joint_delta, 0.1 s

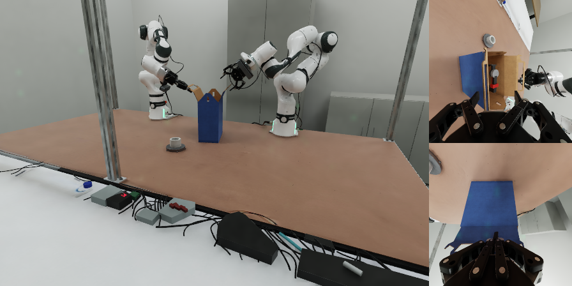R joints 35 -7 9 -138 81 128 59, 281 -30 296, -27 81 -52, -95 -31 0, 0. L joints -47 -56 -9 -173 -60 156 -25, 241 190 338, 24 -74 -63, 20 -60 77, 89. Camera 1665 804 487, -85 -41 -32, -43 90 0

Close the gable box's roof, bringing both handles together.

R519547523550514536513499 L445625516559444580557501
